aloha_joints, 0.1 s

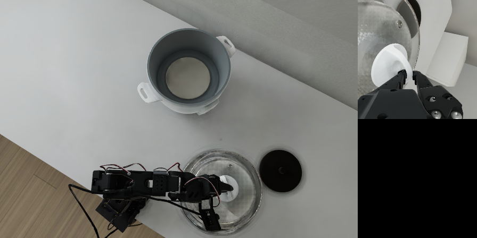R joints 53 -36 40 29 8, 151 -200 157, 48 -69 -55, 45 -34 83, 6. Camera 65 -112 891, 19 15 -97, 61 -79 0
[0.925, -0.624, 0.704, 0.506, 0.134, 0.06]

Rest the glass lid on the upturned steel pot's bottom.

[0.929, -0.607, 0.686, 0.533, 0.147, 0.00]
